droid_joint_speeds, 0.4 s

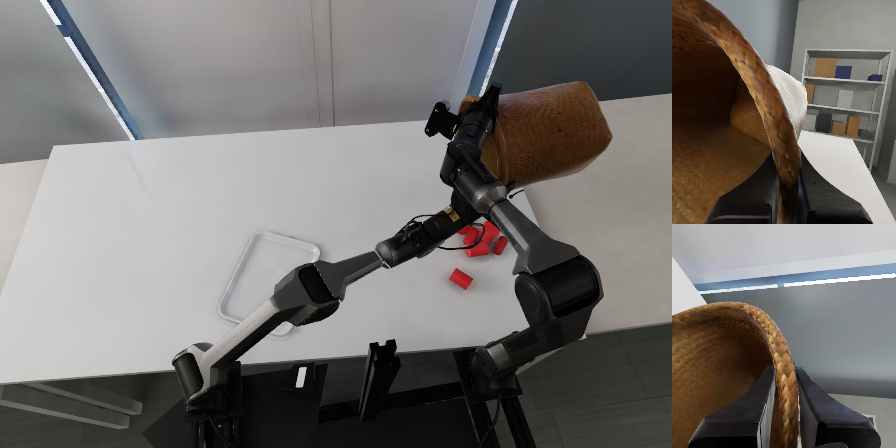R joints 21 88 -74 -80 48 6, 455 -317 369, 84 -49 -22, 15 -19 97, 17. L joints -65 148 -132 5 -28 -16, 317 -358 279, 40 -88 25, -92 -39 8, 11. Camera -182 21 972, 53 -1 -85, -6 -100 -2

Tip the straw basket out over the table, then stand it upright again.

[-0.04, 0.19, -0.29, 0.00, -0.38, 0.23, 1.00, 0.21, -0.09, 0.06, 0.01, 0.18, 0.34, 1.00]
